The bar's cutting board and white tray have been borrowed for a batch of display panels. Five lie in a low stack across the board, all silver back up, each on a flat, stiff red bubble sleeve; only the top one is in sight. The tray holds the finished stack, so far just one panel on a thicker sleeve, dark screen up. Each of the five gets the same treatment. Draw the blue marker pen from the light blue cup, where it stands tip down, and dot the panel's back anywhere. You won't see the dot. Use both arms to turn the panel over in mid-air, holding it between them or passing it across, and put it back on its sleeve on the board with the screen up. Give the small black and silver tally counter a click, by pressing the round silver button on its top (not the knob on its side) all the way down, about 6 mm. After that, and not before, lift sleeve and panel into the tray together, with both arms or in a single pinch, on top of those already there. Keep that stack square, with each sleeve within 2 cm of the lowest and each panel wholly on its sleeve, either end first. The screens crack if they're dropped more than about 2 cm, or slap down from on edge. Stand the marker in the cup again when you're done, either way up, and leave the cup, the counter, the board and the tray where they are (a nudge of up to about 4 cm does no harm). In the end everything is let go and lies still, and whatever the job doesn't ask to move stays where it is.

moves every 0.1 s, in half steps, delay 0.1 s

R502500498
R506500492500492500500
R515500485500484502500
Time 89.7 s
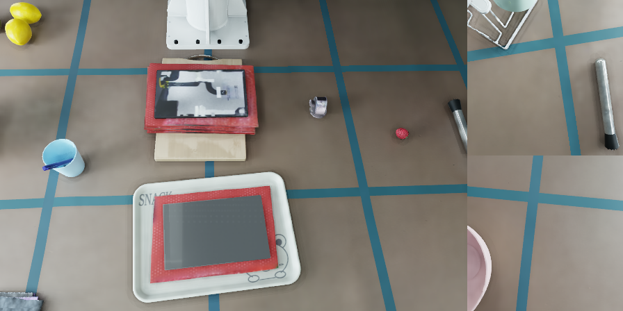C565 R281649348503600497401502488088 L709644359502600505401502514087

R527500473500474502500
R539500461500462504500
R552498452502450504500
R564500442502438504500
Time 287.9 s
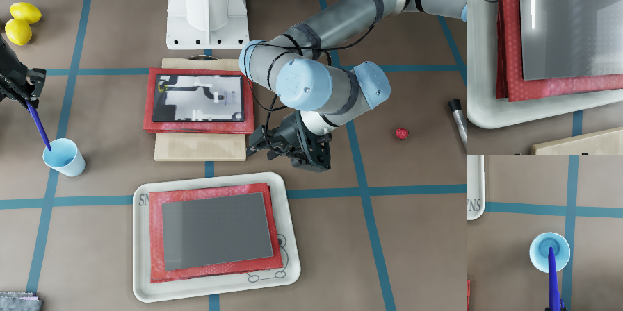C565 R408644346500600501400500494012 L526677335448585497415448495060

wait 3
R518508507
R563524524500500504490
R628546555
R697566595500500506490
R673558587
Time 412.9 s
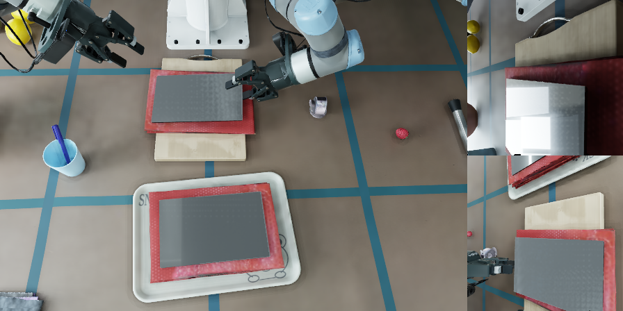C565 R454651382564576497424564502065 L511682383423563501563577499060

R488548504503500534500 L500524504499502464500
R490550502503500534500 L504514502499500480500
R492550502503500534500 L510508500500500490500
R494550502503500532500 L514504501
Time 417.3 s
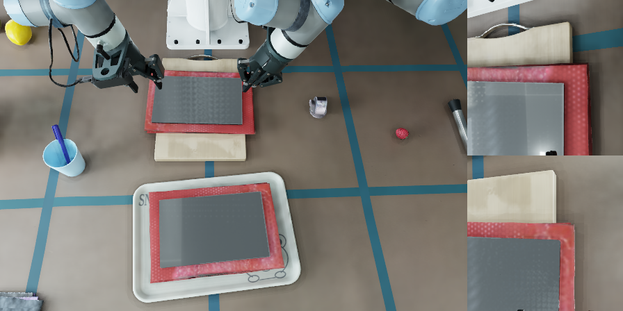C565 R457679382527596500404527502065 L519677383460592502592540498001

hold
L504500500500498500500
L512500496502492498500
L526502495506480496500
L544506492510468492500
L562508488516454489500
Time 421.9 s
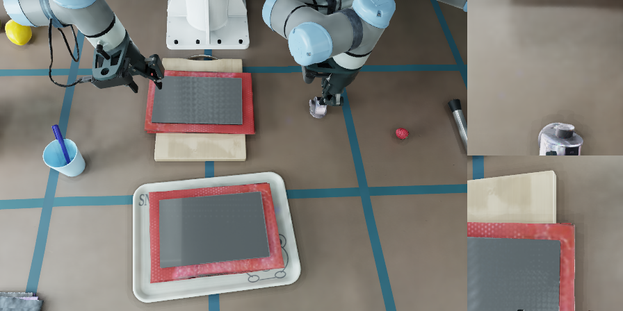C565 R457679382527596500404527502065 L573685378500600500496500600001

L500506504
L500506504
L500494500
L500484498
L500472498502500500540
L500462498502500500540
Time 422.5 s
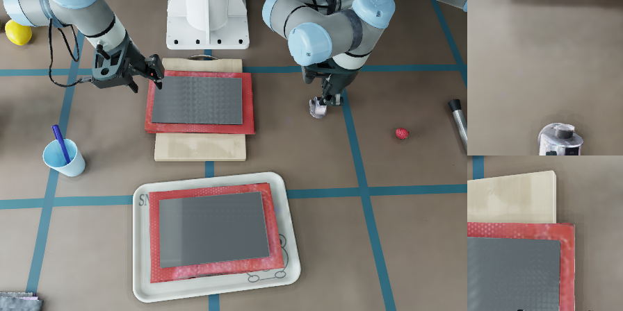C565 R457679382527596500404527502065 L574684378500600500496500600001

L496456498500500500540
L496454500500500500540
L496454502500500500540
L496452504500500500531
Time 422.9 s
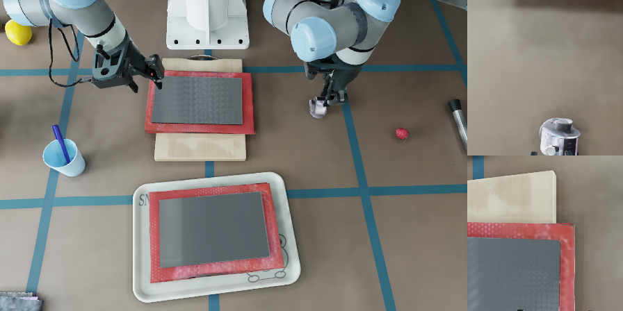C565 R457679382527596500404527502065 L574679377500600500496500600041

L496452504500500500520
L496452504500500500520
L496464502500500500508
L496474502
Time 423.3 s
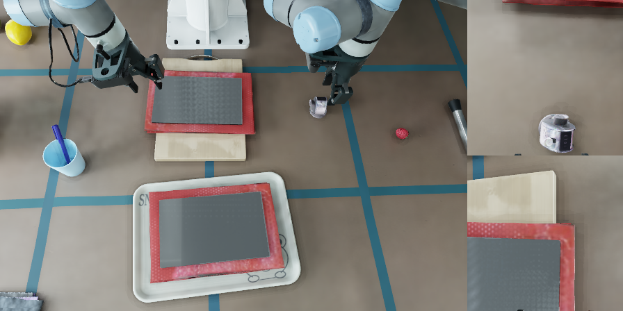C565 R457679382527596500404527502065 L574673378500600500495500600061

L498486502
L498492502
L498496500
hold
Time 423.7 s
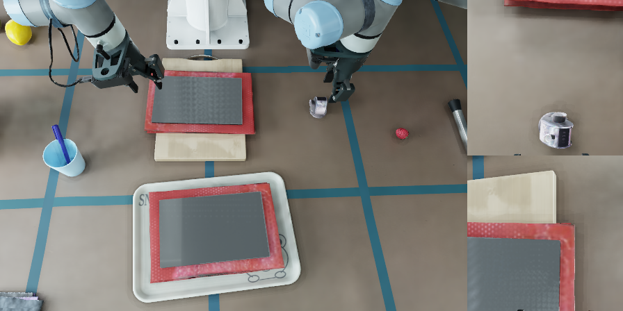C565 R457679382527596500404527502065 L574672378501600500495500600061

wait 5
L498502500
L496504500500496502500
L490506500500490504500
L482510497500484508500
L474514497500476512500
L466518497499470514500
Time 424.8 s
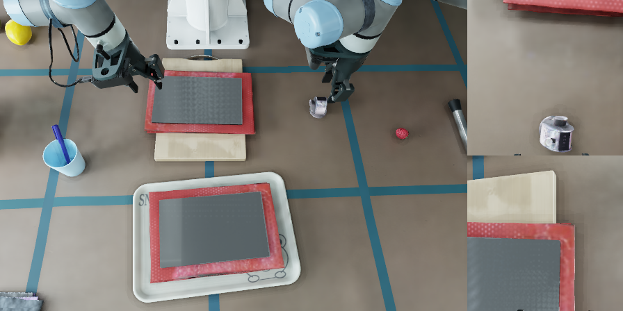C565 R457679382527596500404527502065 L572672377498600500491500600061

L458520498499462518500
L452524498499456520500
L446524498501450524500
L438524500503446526500
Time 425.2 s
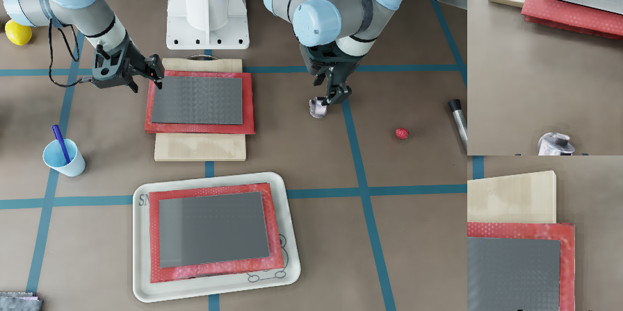C565 R457679382527596500404527502065 L567674377491600498475499597061

L432524499505442528500
L428524501509440530500
L424524503513436533500
L420522505515434535500
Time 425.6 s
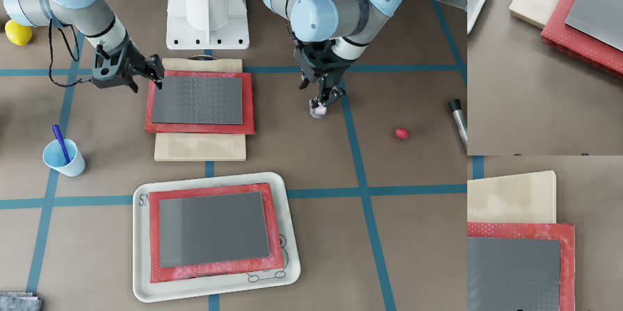C565 R457679382527596500404527502065 L558677376479598497453493588061

L418520507519434535500
L416516507523434535500
L416514509525434535500
L416510511529436535500
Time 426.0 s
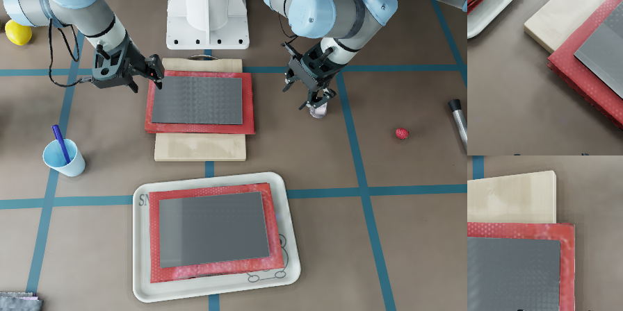C565 R457679382527596500404527502065 L548679376466594496432478570061

L415508513531436535500
L417504515533440533500
L419502517535442533500
L423500519535446531500
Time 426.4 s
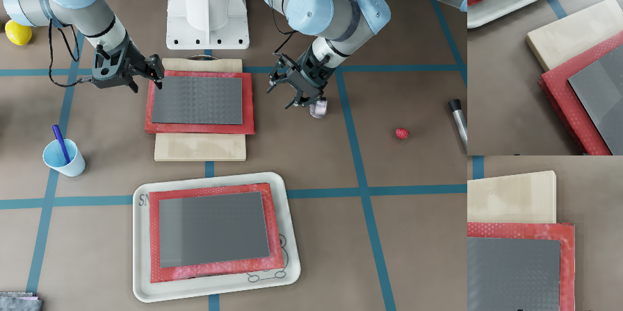C565 R457679382527596500404527502065 L538680377454589497421460547061

L427498519535450529500
L433496520535454527500
L439496520533458525500
L445494518531464521500
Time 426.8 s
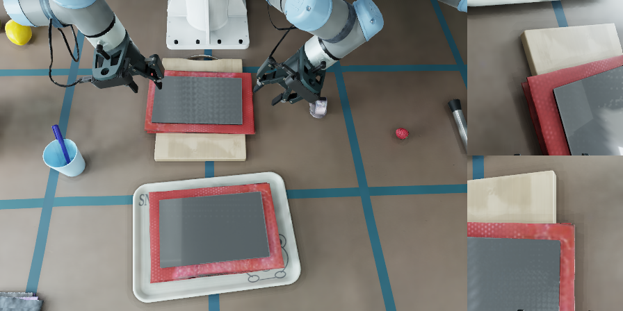C565 R457679382527596500404527502065 L530680379444583499420445523061

L451494516529470519500
L459494514525474515500
L467496513520480513500
L478498511514486509500
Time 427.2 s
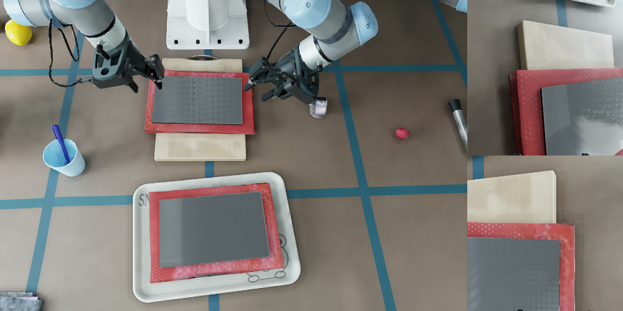C565 R457679382527596500404527502065 L524679380438578500422438507061

L486498509510492506500
L494500508506496504500
L498500506
L500500504
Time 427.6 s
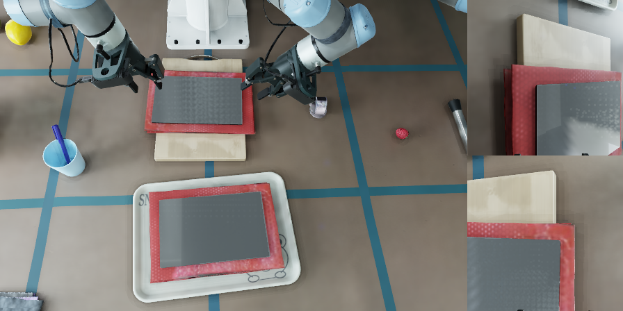C565 R457679382527596500404527502065 L522679381436577501423436502061

hold
hold
hold
hold
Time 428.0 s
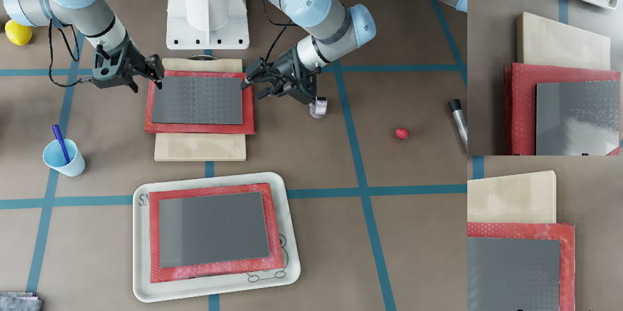C565 R457679382527596500404527502065 L522679382435576501424435501061

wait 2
R502512500 L498508500
R504522500 L498516500
R508534500 L498524500
R510538500 L500530498
R512540500 L500532498
R512540500 L500532498
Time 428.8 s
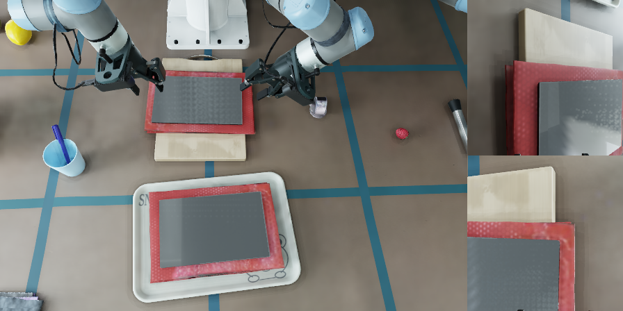C565 R457683382527596500404527502065 L522681382435576502424435501061

R510534498 L500526498
R508530498 L500526498
R504528498 L500526498
R504524500 L500526498
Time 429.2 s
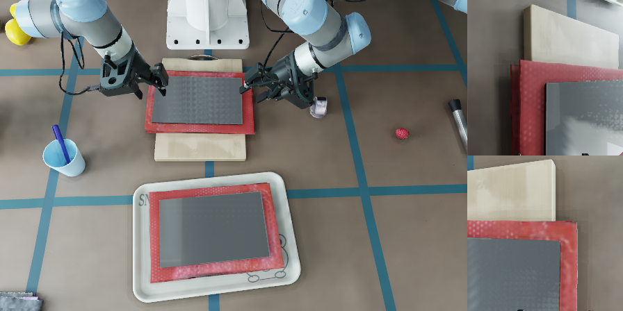C565 R458688382527596500404527502065 L522684382435576502424435501061

R504522500 L498524498
R508516500 L496518498
R510510498 L492512498
R512504498 L488508500
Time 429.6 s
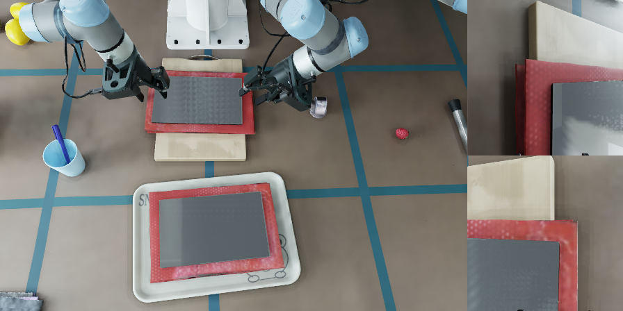C565 R458690382527596500404527502065 L522687382435576502424435501061

R514502499 L484504499
R512500498 L486502497
R512500500 L486500497
R512500500 L486500497
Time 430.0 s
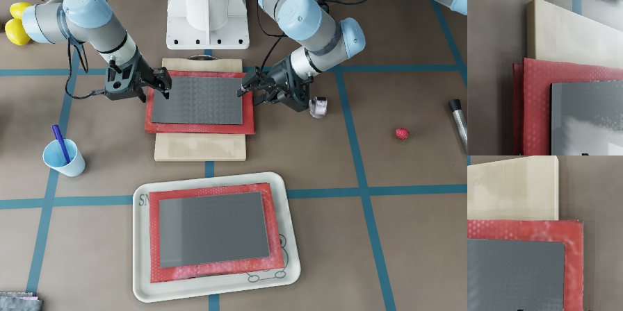C565 R460690382527596500404527502065 L520687382435576502424435501061

R510500500 L488500498
R510500498 L490500498
R510500498 L490500498
R506500498 L492500498
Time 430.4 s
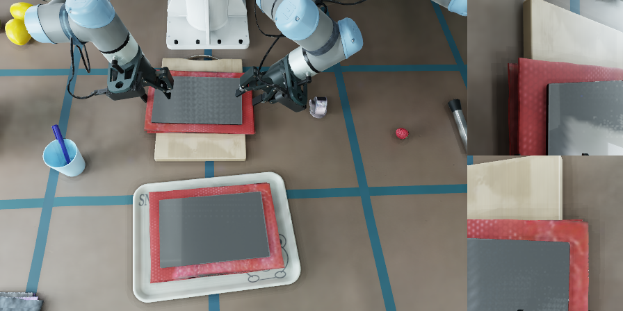C565 R461690382527596500404527502065 L519687382435576502424435501061

R506498500 L494500498
R506496500 L494498500
R504494500 L494496500
R504482500 L496484500
R504470500 L496472500
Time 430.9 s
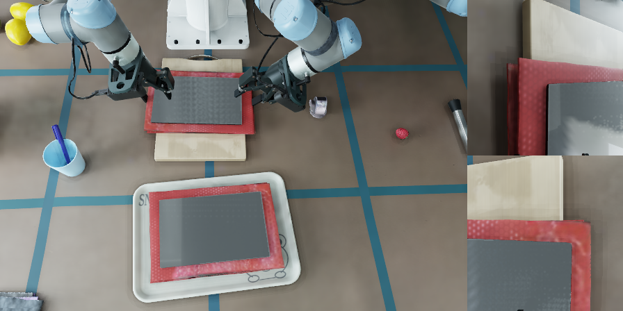C565 R461691382526596500404526502066 L519687382436577501423436501061

R504470500 L496472500
R504476498 L496476498
R504482496 L496482496
R504488496 L496488496
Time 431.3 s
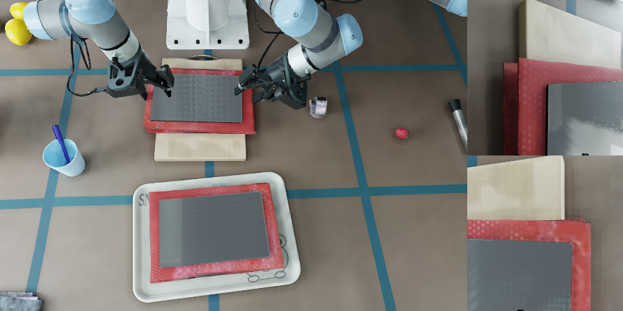C565 R461688382526597500403526502066 L519685382436577501423436501061

R504492496 L496492496
R504492498 L496492498
R504494498 L496494498
R504494498 L496494498
R504494498 L496494498
R504494498 L496494498
R504494498 L496494498
R504494498 L496494498
R504494498 L496496498
R504494498 L496496498
R504494498 L496496498
R504494498 L496496498
R504490488 L496490488
R507484476 L499486476
R507482466 L499482466
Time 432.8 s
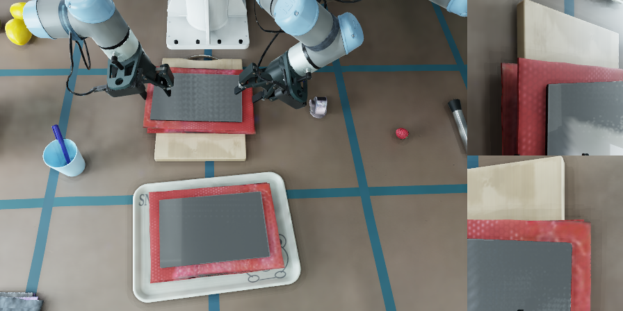C565 R461687382526597500403526502066 L519684382436577501423436501061

R510480458 L502482460500498500500
R510482452498498500500 L502484456
R510484450 L502486454
R510486448 L504488454
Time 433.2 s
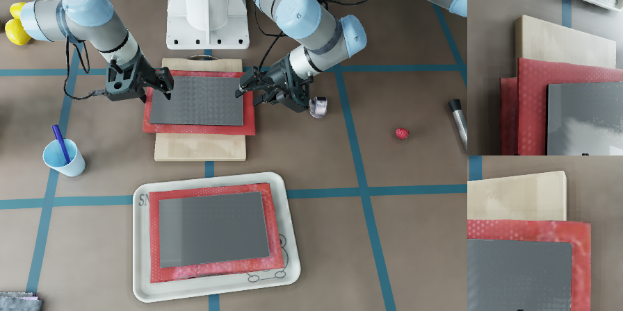C565 R462686377526597500403526502066 L519682377436577501423436500061

R510486448 L504488452
R510488448 L502488452498498502500
R510488448500498500500 L502488452
R510488448 L502488452
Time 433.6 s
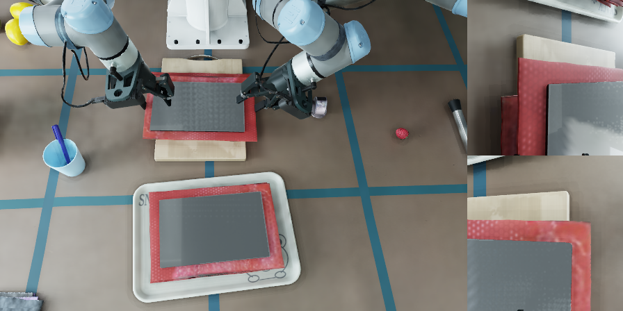C565 R462685371526597500403526501066 L520681372436577501423436500061

R510488448 L502488452
R510486448500496498500 L502488452500498500500
R510486448 L502488452
R510486448 L502488452
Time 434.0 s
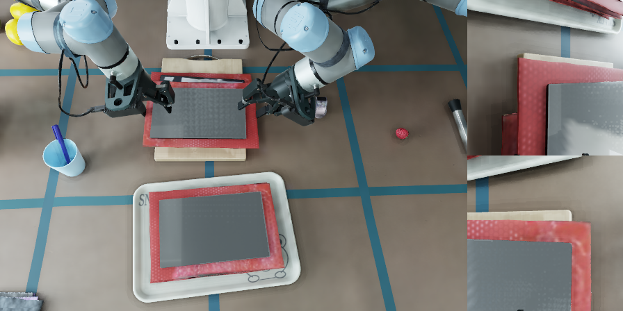C565 R463684366525597500403525500066 L520680366436577500423436500061

R510486448 L504488452
R510486448 L504488452500498502500
R512486448 L504488452
R510486448500498500500 L504488452
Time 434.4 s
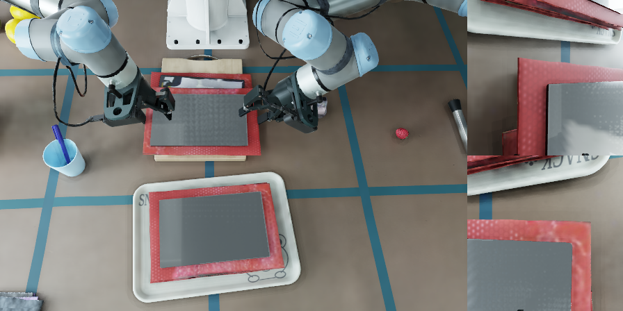C565 R464683360526597501403526499066 L521679361436577500423436499061

R510486448 L504490452
R510488448500496500500 L502490452498498502500
R510488448 L502490452
R510488448 L502490452
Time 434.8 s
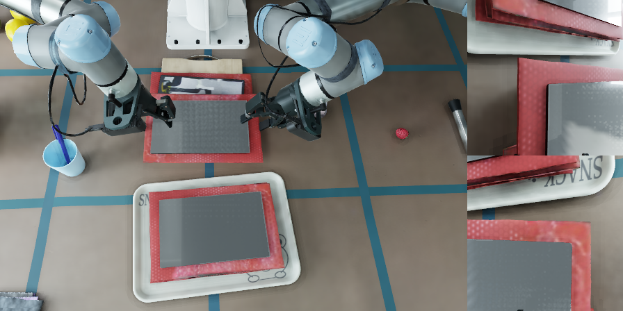C565 R464682354525597501403525499066 L522679356436577499423436498061

R510490448 L502490452500498500500
R510490448 L502490452
R510490448 L504492452
R510490448498498498500 L504492452500498500500
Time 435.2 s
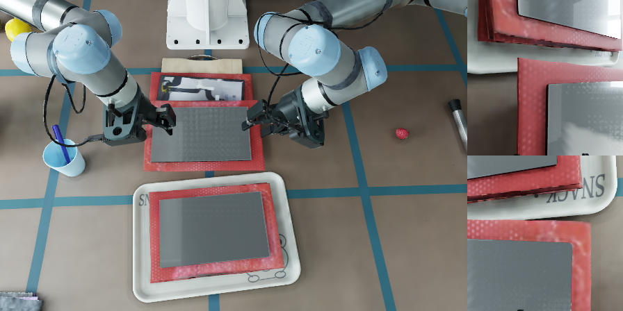C565 R465681348525597501403525498066 L522678350436577499423436498061

R512492448 L504494452
R512492448 L504494452
R512492448498496498500 L504496452498498502500
R510492448 L504496452
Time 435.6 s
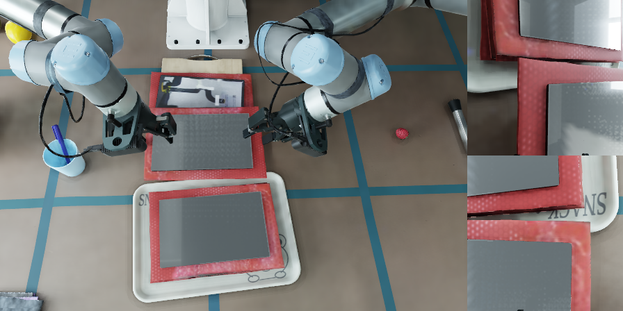C565 R466681342525597501403525497066 L523678345436577498423436497061

R510492446 L504496450
R510494446 L502496450500498502500
R512494446 L502496450
R512494448 L504496450
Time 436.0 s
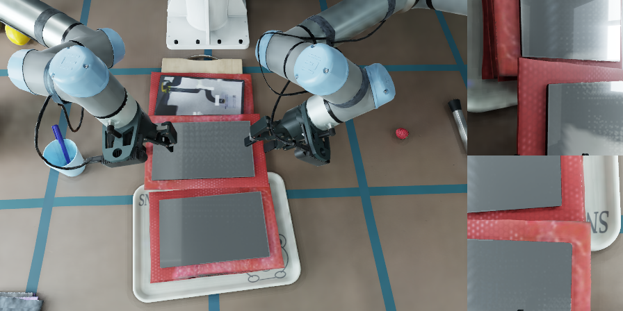C565 R466681336525597501403525496066 L524678340436577497423436496061

R512494448500496498500 L504494452500498500500
R512492448 L504494452
R512492448 L504494452
R512492448 L502496452
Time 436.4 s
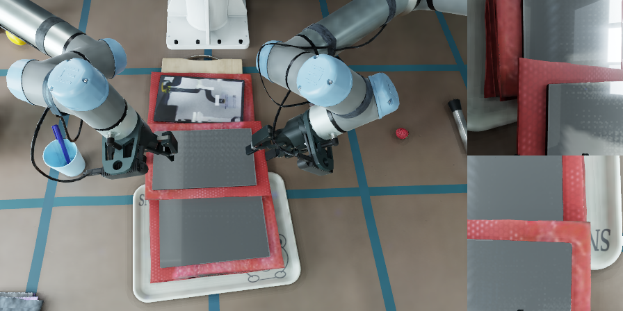C565 R467681331525597502403525495066 L525678334436577497423436495061

R510492448 L502496450498498502500
R510492448 L502496450
R510492448 L504494450
R512492446498496498500 L504494452500498500500
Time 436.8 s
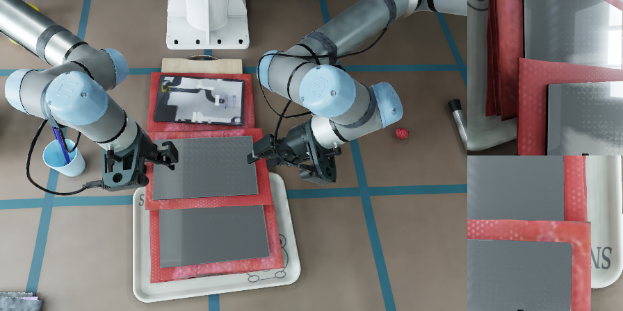C565 R468681325525597502403526495066 L525678329436577496423436495061

R512492446 L504494452
R512494446 L504496452
R512494448 L504496450500498500500
R512492448 L504496450
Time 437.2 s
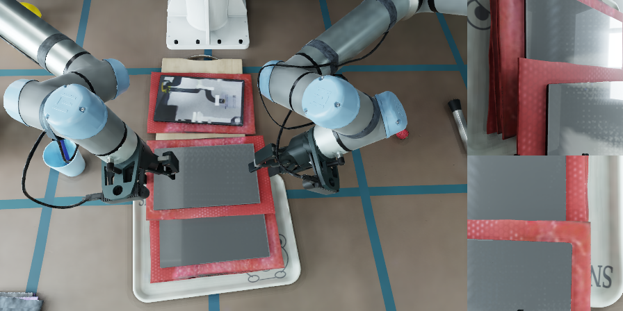C565 R468681319526597502404526494066 L526678323436577496423436494061

R512492448 L504494450
R510492448500498500500 L504494450498498502500
R510492448 L504494452
R510492446500496500500 L502494452
